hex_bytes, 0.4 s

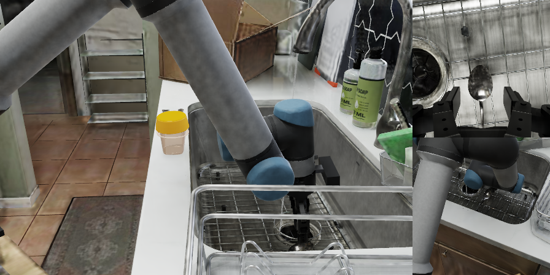R 214 554 745, 14 99 0, -7 0 -100, 47. Camera 648, 0 40 92, 100 0 0

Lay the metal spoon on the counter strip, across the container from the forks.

7F67FE88E8027F97DB722
